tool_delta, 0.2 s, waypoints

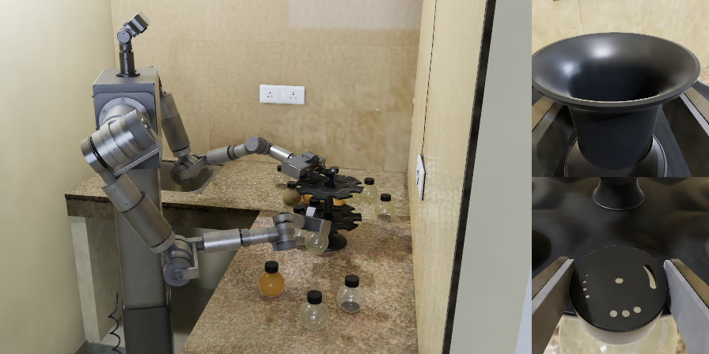R 171 819 1768, 41 44 80, 89 -1 -46, 41. L 221 684 1869, 74 16 -66, -67 1 -75, 38. Camera 933, 0 34 94, 100 0 0

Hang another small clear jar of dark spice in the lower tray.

R499488502497499503496 L500500500500500500497
